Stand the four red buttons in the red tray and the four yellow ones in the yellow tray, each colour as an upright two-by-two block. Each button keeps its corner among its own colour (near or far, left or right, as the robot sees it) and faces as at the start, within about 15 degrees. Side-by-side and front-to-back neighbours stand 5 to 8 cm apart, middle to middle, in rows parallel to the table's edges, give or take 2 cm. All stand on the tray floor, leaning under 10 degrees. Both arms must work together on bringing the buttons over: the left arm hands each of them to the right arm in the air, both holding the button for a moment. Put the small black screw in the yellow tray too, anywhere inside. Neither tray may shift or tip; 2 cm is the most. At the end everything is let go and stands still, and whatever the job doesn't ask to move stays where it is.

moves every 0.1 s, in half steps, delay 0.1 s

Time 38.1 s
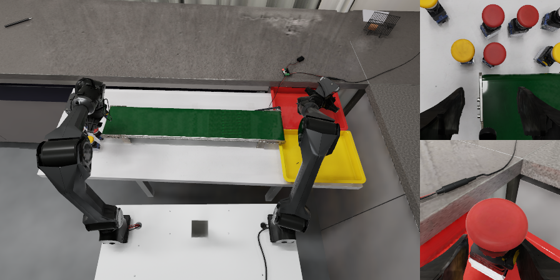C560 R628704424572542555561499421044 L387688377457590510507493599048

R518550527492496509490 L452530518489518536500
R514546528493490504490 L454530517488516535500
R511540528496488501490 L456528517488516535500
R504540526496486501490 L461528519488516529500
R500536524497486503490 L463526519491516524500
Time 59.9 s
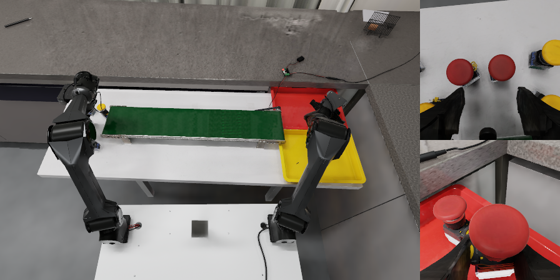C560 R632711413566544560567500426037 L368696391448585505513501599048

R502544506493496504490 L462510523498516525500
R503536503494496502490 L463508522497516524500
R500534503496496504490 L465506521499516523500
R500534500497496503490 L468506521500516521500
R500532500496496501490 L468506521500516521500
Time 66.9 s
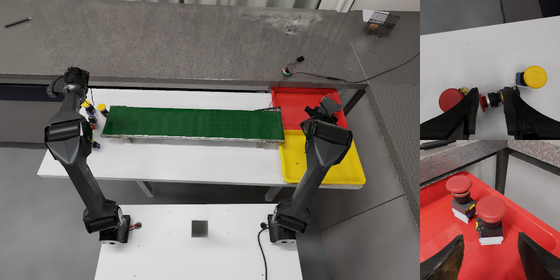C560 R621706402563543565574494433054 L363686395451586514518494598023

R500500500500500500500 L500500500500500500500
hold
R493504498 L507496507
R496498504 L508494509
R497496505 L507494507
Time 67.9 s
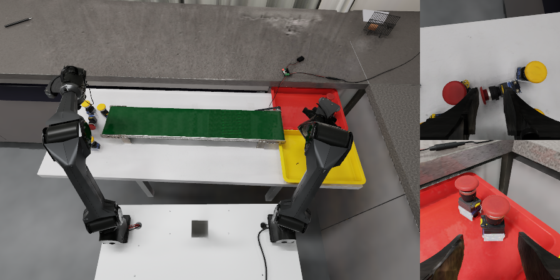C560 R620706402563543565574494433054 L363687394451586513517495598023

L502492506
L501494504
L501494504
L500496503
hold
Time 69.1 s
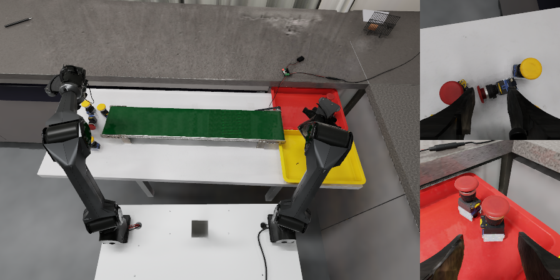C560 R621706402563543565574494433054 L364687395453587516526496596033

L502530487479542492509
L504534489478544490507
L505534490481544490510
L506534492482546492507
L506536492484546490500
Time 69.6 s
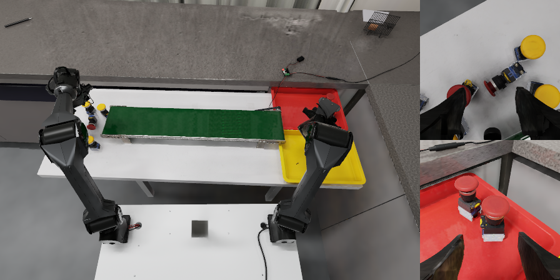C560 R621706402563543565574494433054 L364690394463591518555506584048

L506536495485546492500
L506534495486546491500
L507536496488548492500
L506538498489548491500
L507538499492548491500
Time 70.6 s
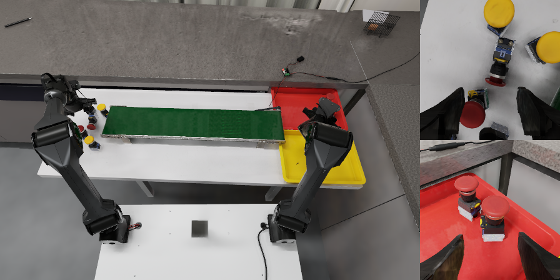C560 R621706402563543565574494433054 L364697393484596524596509527048

L508556509492540491500
L508548509494528490500
L508540506494514490500
L508534506493504493500
L510532502492500491500
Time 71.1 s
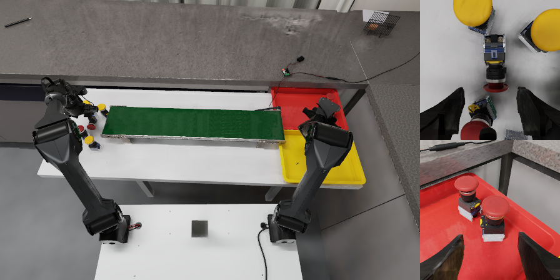C560 R621706402563543565574494433054 L363705395490597523599509506048

L511532501492500491500
L511528498492498491500
L511526498491498492500
L511526498491498492500
L511526498491498492500
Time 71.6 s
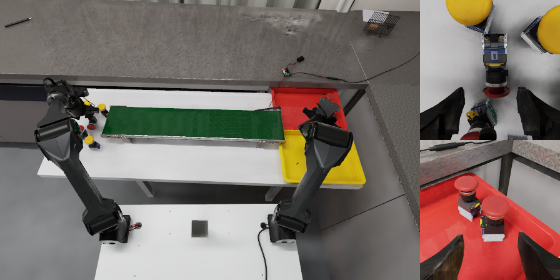C560 R621706402563543565574494433054 L363708395491598519600508505048

L514522498492496494500
L516516497495496494500
L516512497496496493500
L514510498496498493500
L513510497496498493500
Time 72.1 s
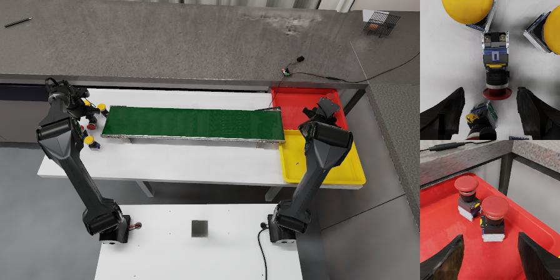C560 R621706402563543565574494433054 L363710395491598517600508505048

L514512495496498493500
L513510497498498494500
L511508498
L510506499
L507506499
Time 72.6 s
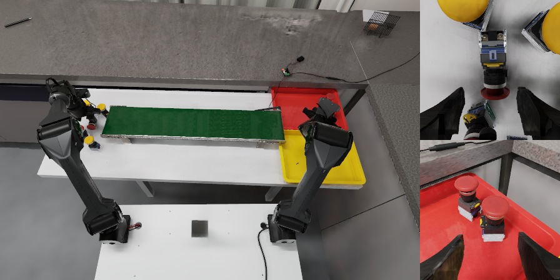C560 R621706402563543565574494433054 L364710395492598516600507506048

L503504497
L503502497
hold
hold
hold
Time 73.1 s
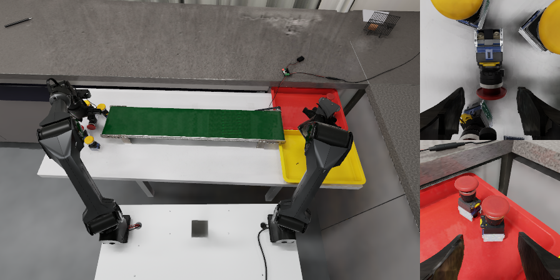C560 R621706402563543565574494433054 L364711394493599515600506506048

hold
L499506499497498500500
L497514497
L496524496489498499500
L493530495483498502500
L493528495481496503500
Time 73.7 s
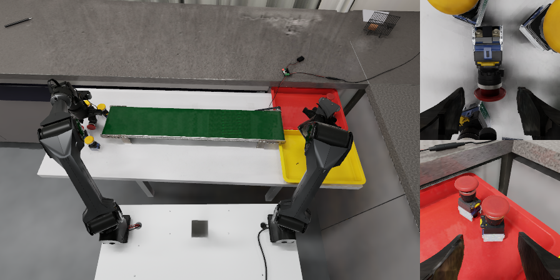C560 R621706402563543565574494433054 L365715394495599511600505508048

L492516497487498503500
L492510499490498504500
L492508499493500504500
L492506499493500504500
L492508497493500504500
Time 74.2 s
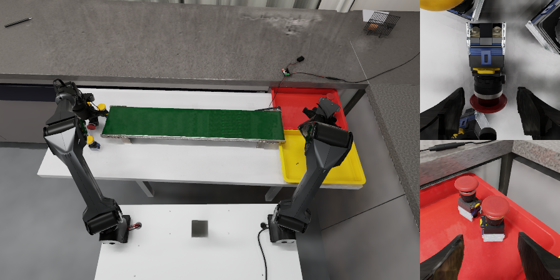C560 R621706402563543565574494433054 L365719394495600504599505509048

L492508497496500504500
L492506497
L492504499
L493504498
L493504498
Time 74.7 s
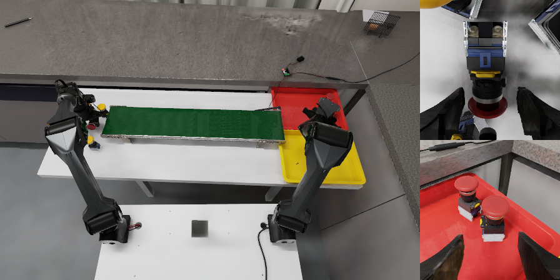C560 R621706402563543565574494433054 L365720394495600502599505510048

L493502498
L492500497
L492500497
L492500497
L493500498
L496500498
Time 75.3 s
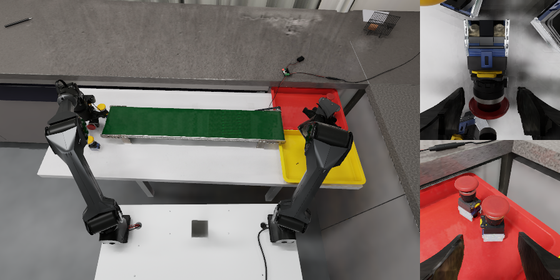C560 R621706402563543565574494433054 L364720393494600501599506509048

hold
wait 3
L499500499
L497502497
L497500497
hold
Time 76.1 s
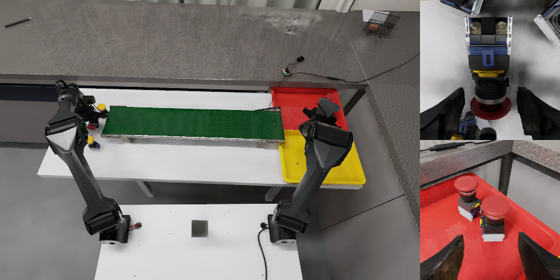C560 R621706402563543565574494433054 L364721393493600501599507509048

L497496500500500500474
L497496500500500500474
L497496500500500500486
L499496501500500500486
L500496500500500500486
R499486499 L500492500
R495472497501500499500 L501486501
R485450498504498496500 L504474502506502500490
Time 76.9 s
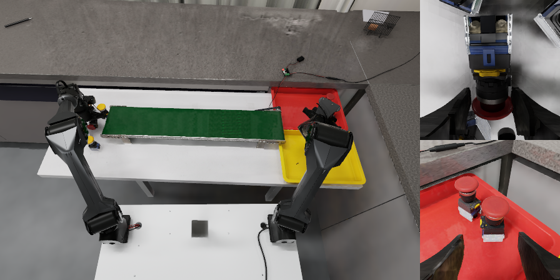C560 R621704402563542565574494433054 L364721393493600501599507509037

R474438501507494496500 L507460499511502501490
R464432508510488494518 L509442498518502503490
R460432512513486494518 L510434499525502502490
R454436517513482494508 L510428505534502502490
R452436521515480492500 L505424506538502504490
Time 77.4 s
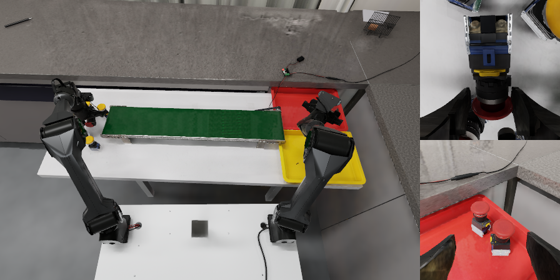C560 R615691404560534572578495437071 L366711391492599511599508507037

R449438524517478493500 L506434510535500501490
R445440525519478494500 L508444515530500498490
R443440523519476494500 L527450519530494489490
R440440523520476493500 L543448521532490485490
R438442520520474496500 L558450523531484478490
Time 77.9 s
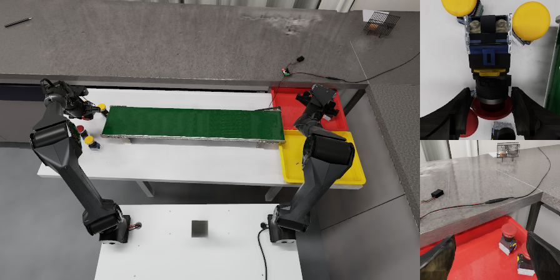C560 R604679408549522584587498450071 L370700392494596529599503510037

R435444520520474496500 L568454525530482474490
R434448519519472497500 L576464526526478469490
R432450517519472497500 L583470528522476467490
R427454514518472500500 L585476526518474463490
R426456512518472500500 L585478524515472463490
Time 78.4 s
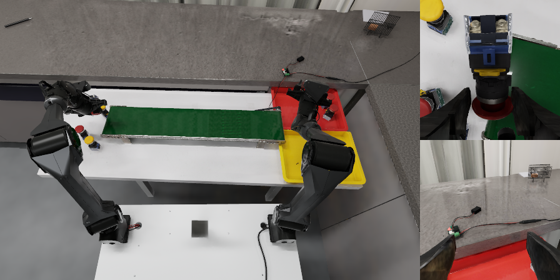C560 R589669412531511594595501469071 L384693393507592540596484522037

R426460510517470501500 L586480522511472461490
R426462507515470502500 L586482522510472459490
R423464504514470504500 L587482520507472459490
R421468501514470504500 L587484517505472458490
R421472498512470505500 L588484515501472456490
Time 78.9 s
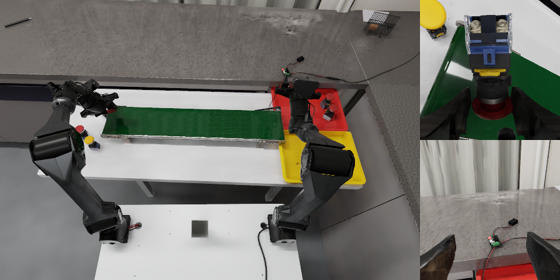C560 R573663414509504599600503490071 L401690394520588543585462537037

R422474497511468506500 L588484515498470456490
R422478494509468508500 L588486513496470456490
R423480491507468507500 L590486508494472454490
R421486487505468509500 L592486507490472453490
R423488485504470510500 L592486504489472451490
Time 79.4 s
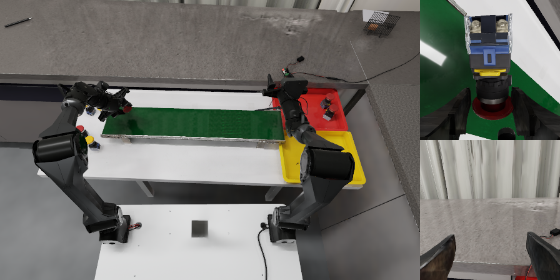C560 R556660412485500599599504515071 L417688393534583543566446552037

R423492483501470510500 L592486501486472451490
R425494481499470511500 L594484497483474451490
R428498479496470511500 L594484497482474452490
R429502474495470510500 L594484494479476452490
R431506473494470511500 L594484492475476450490
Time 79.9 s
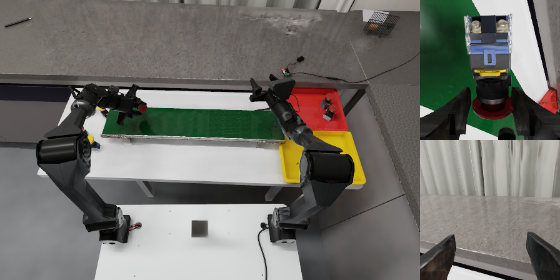C560 R538659407461501592592507538071 L434686392548578541542439568036

R432508472491470511500 L593482490472476450490
R434510470488472511500 L591482489472476450490
R435512469488472511500 L592480483470478451490
R438516466485474510500 L590480481468480451490
R443520465484474509500 L590478481465480451490
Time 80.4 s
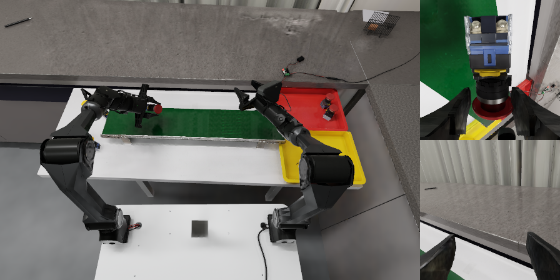C560 R523662398440506580580511559071 L449683389560571536516445582036

R444524464481476509500 L589478480463480452490
R447524464481476509500 L588476478462480451490
R448528463478478509500 L586476477460482452490
R451528463477478507500 L586474477460482452490
R453532462476480506500 L585474475459484454490
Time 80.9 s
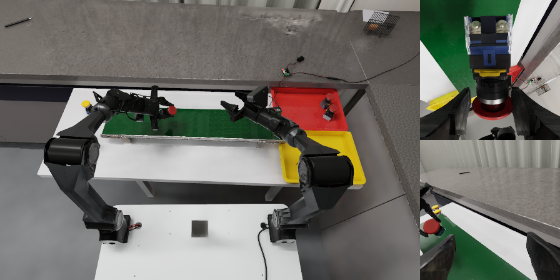C560 R509667387424514563564518574071 L464680385571564531494462592036

R454532463474480504500 L584474474456484453490
R454536463473482503500 L582472475455484455490
R458536468473484503500 L579472475455486455490
R473526484480494504500 L561476481465490464490
R478524493481498503500 L555478484468492467490
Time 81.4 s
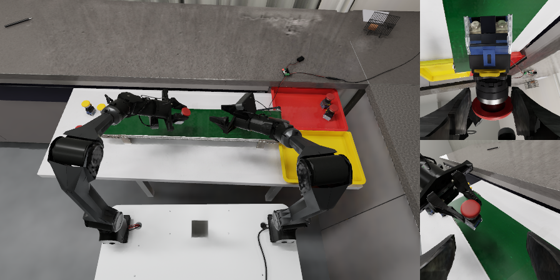C560 R499673375414524544550526583071 L477677381579555525479485597036

R479524497481500503500 L551480485469492468490
R480526499481500503500 L549480486469492468490
R483526505483502505500 L546482489471494470490
R485524513484506503500 L540482491475494472490
R488522516486508505500 L536484492477496475490
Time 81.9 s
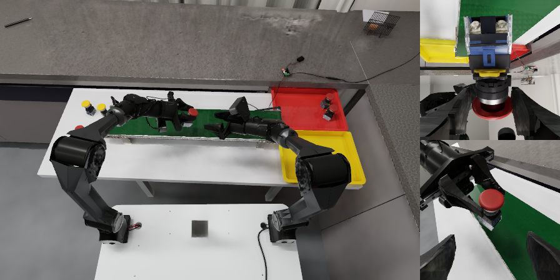C560 R495676370411529535543529585071 L483675379583551523474498597036

R489518521486508505500 L534488494477496475490
R494516524488510505500 L530490495480496478490
R494516527488512505500 L530490495480496478490
R491516529490512504500 L531490496479496479490
R490516531490514504500 L530490498479496479490
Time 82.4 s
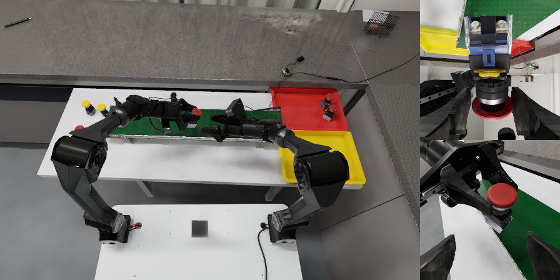C560 R492677368410530531541532586071 L486673378585548522473504596036

R495514534490516504500 L524492500481496479490
R501512534491516505500 L520492501486496481490
R505510536491516505500 L518492503487498482490
R505508536491516505500 L517494501487498485490
R505508536493516507500 L517494501487498485490
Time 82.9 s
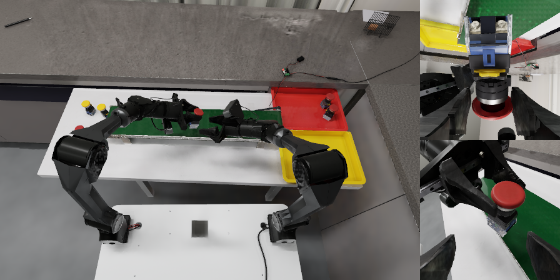C560 R491678368410531531540532586071 L487673378586546522471508595036

R505508536493516507500 L514490501490498485490
R504504529494514505500 L511488498492500488490
R503500521496510504500 L506490498496502493490
R502496511500506503500 L503494497
R501498504 L501496499
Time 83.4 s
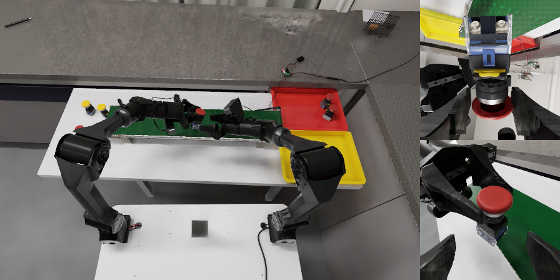C560 R491679372412530536546535582071 L489673378588542520471515595036

L501496501
L500496503
hold
hold
hold
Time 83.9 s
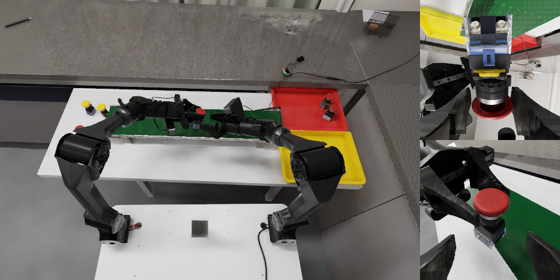C560 R491679373412530537546535582071 L489672378589542520472515595036

hold
R489510499499498501500
R479518503497496503500
R466522506495490507500
R455518510496486511500
R455506510499488511500
R460498509501492510500
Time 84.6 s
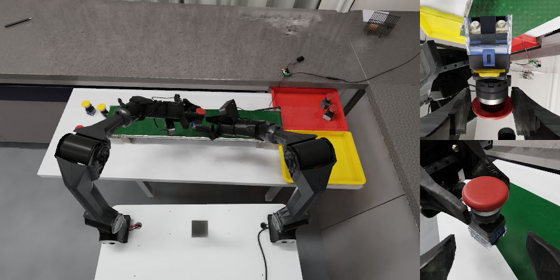C560 R486685374410529531541540582071 L489672378589542520472515595036

R468492507501494507500
R476488506502496506500
R483486502504496504500
R487486501
R492486499503498503460
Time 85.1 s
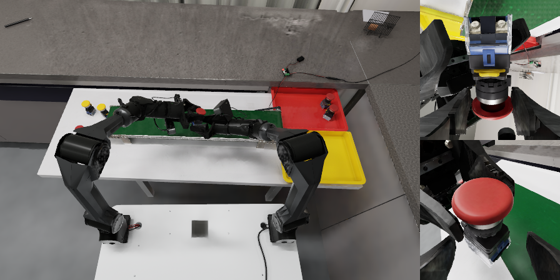C560 R482686375409528530539541582071 L489672378589542520472515595036

R494486500503498503460
R494486500503498503460
R497486503504500502468
R497486503504500502468
R498488504504500502468
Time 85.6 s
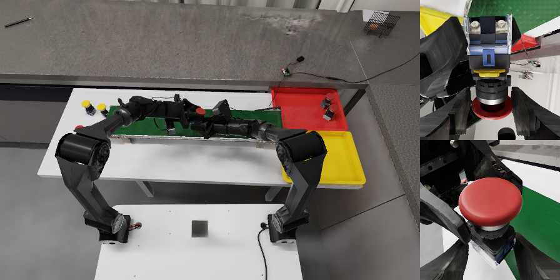C560 R481686374408527529538541583044 L489672378588542520472515595037

R500488503 L501500499500500500514
R500490503 L500500497500500500508
R499490501
R499494499
R500496497
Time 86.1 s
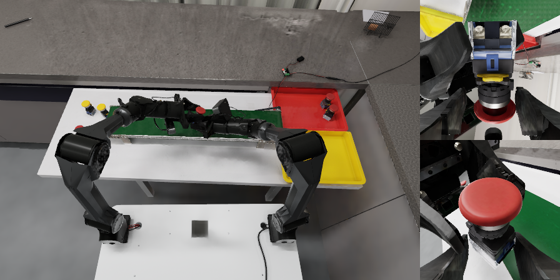C560 R480685375408527529538540583044 L489672378589542520472514595044

R500496497
R500496497
L493494498
L483484499
R508500501 L465484496504502507500
R520500504 L449486497508504515500
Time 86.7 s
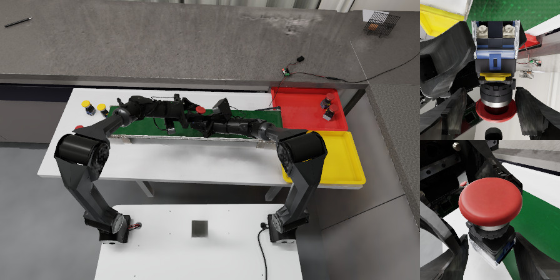C560 R481685375408526530538540583044 L488671377589542520472515595044

R537496521505508503490 L438498499510506523500
R552490537510516505490 L436508500511506528500
R557486549514522504490 L437518505510506529500
R556484557515524505490 L437524507511504530500
R556482560515526505490 L437528510509504532512
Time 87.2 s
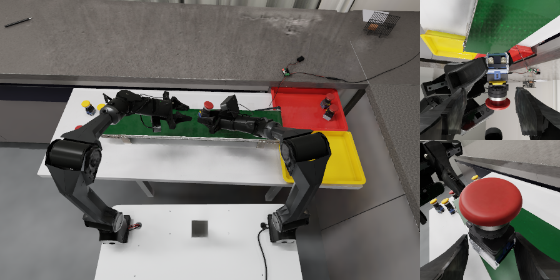C560 R489682383412522541547534582044 L476672376582555517476505597044

R554482561517528504490 L437530510509504532512
R556484563515528502490 L436530512509502532506
R557486562514530501490 L435530514509502532500
R561488563514530501490 L434530516509500532500
R563488565513530499490 L434530516509500532500
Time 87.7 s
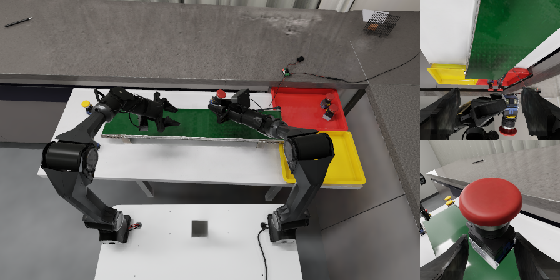C560 R500678396421515560562526574044 L465677376571569516481496598056

R564490563513532499490 L432532517509500532500
R564492563511532498490 L431532518509500532500
R566494559511530498490 L431530518508500533500
R567492558512530495490 L428528518508502533500
R569492554512530495490 L427528520508502533500
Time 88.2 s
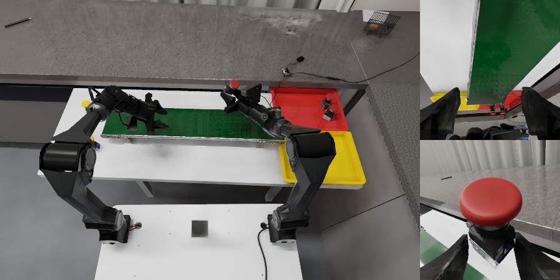C560 R513676408437510577577519561044 L454682376557580516486491599056

R570492553510530496490 L425528518509500532500
R573494550509530495490 L424530519509500535500
R574494547509530495490 L424528519509502535500
R574494544507530493490 L421526522509502535500
R574494541507530493490 L419524523511502533500
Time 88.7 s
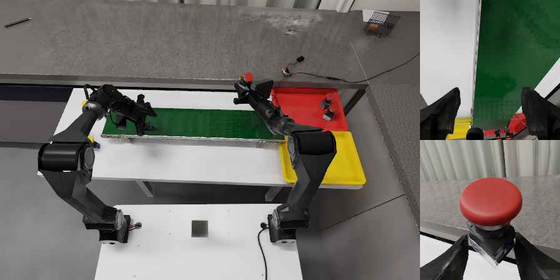C560 R529675418457508590590514542044 L443687376543589515491487599056

R575494540507530493490 L418524522511502536500
R576494537506528492490 L418526522511504536500
R576496534506528492490 L415524525511504536500
R576496532505528490490 L412520524511504536500
R578498527503528492490 L412520524511504536500
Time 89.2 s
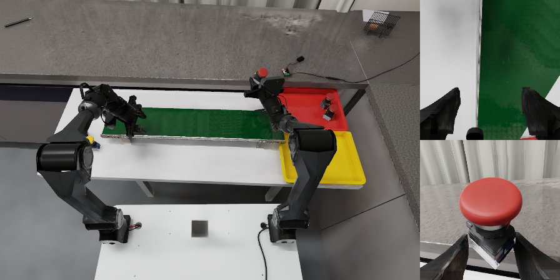C560 R545676425479508597598509520045 L431690375528595515496486599056

R579498526503528492490 L411520526510506539500
R578498525502528490490 L411518526510506539500
R578498522502526490490 L409516527510506539500
R578500519499526490490 L408516528510506539500
R577502517498526491490 L405516528510508539500
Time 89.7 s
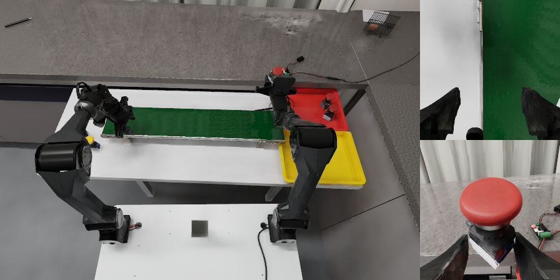C560 R562679429502512599600506497045 L419692375512598514501485599056

R577504515498526491490 L405514528509510540500
R576504513498524491490 L405512528509510540500
R576508510495524491490 L405510528509510540500
R575508509494524490490 L403508527509512540500
R572510506492522491490 L402506528507512542500
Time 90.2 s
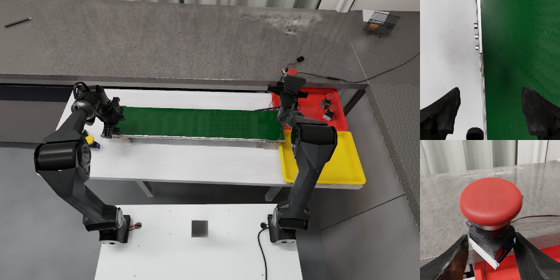C560 R579685430524519595597504475045 L407693375496599514506486599056

R572512506492522491490 L402506528507514542500
R571516504491520492490 L402504528506514543500
R569520503489520494490 L402500528506516543500
R568524501488520495490 L401498526506516543500
R566526503486518496490 L401496526507518544500
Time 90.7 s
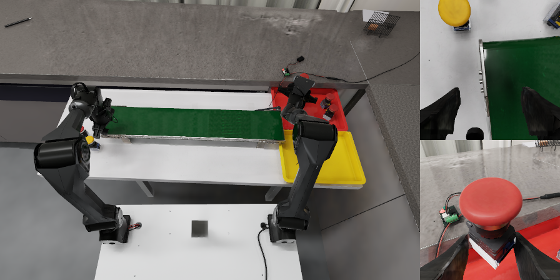C560 R595693429541529586590502456045 L394694375479597513512489599056

R564530502487516498490 L402494528504520544500
R562532504486514499490 L403496527503520546500
R558536505486512499490 L402496525500520545500
R555538508486510499490 L402494525500522545500
R547542511487506501490 L402496525500524545500
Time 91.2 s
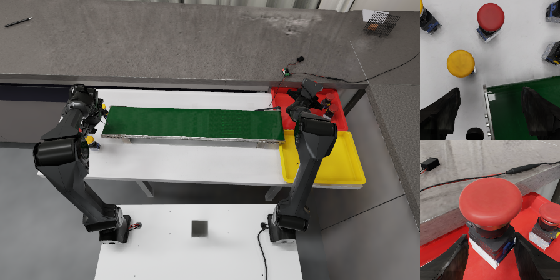C560 R607705428552542574582501442045 L381694376462591513520494598056

R543540515490504501490 L406498527499524544500
R529522515495498497490 L426498525499522535500
R520516517496496496490 L435502523499522533500
R516512518498494494490 L439504525501524531500
R513508518498492494490 L442504525500522530500
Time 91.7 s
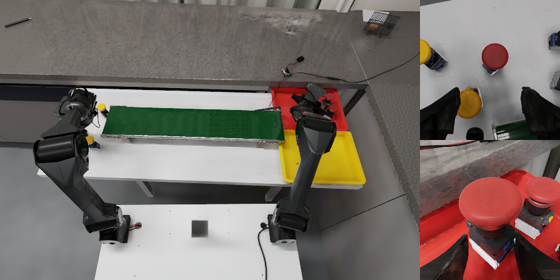C560 R614716428555548568577501436045 L371695377450586514526499597056

R510504518499492493490 L449506524500522527500
R507500517501490492490 L456508523500522524500
R505496517502490493490 L462508523500522521500
R503488519503490492490 L465504523500520518500
R503486519503490492490 L467504523499520517500
